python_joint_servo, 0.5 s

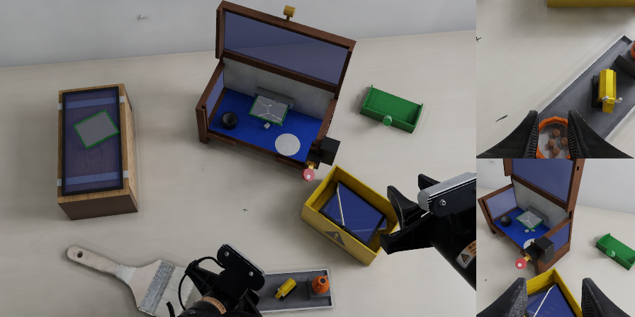R joints 15 45 -35 0 25 0, 262 -236 274, 85 22 -48, 24 -97 -1, 42. L joints -60 100 -36 -46 -13 34, 213 -10 59, 47 -47 -75, -73 -69 -2, 23. Camera 4 33 950, 44 -6 -89, -13 -99 0
right.servo_j([0.253, 0.786, -0.611, 0.008, 0.436, -0.004])
right.gripper.move(0.042)
left.servo_j([-1.052, 1.748, -0.626, -0.806, -0.222, 0.590])
left.gripper.move(0.023)

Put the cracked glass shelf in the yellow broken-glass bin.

left.servo_j([-0.915, 1.844, -0.803, -0.656, -0.214, 0.513])
left.gripper.move(0.034)
